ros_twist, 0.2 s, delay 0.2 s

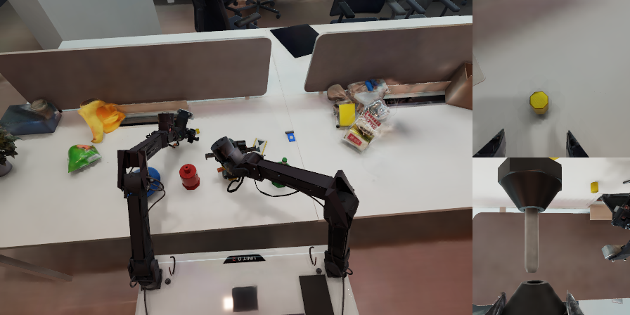R 401 25 206, 86 9 -51, -11 99 1, 40. L 603 197 55, 66 -40 -64, -52 -85 0, 40. Camera -153 14 913, 57 -2 -82, -6 -100 -2

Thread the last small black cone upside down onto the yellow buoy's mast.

right_twist: {linear: {x: 0.000, y: 0.000, z: 0.000}, angular: {x: 0.00, y: 0.00, z: 0.00}}
right_gripper: {position: 0.000}
left_twist: {linear: {x: 0.000, y: 0.000, z: 0.000}, angular: {x: 0.00, y: 0.00, z: 0.00}}
left_gripper: {position: 0.038}
